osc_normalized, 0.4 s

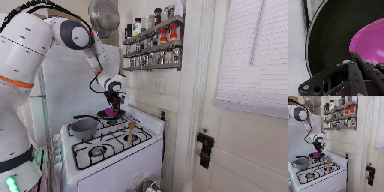R 541 311 131, -4 36 -93, 5 93 36, 4. Camera 151 -570 442, 63 76 -18, 77 -64 3

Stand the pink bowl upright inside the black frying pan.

[-0.003, 0.004, -0.062, 0.015, 0.001, -0.047, 1.00]
